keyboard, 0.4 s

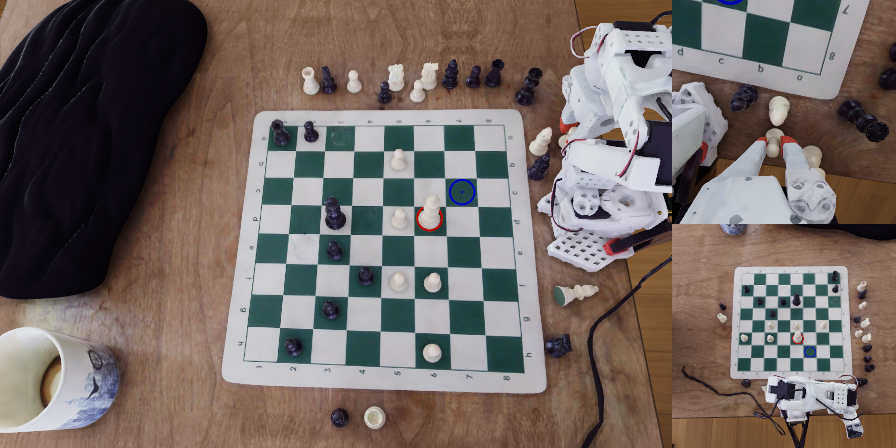R 233 538 325, 1 100 -1, -15 1 99, 10. Camera 575, -9 93 36, 100 9 0

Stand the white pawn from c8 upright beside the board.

> f8 w1 i1 x6
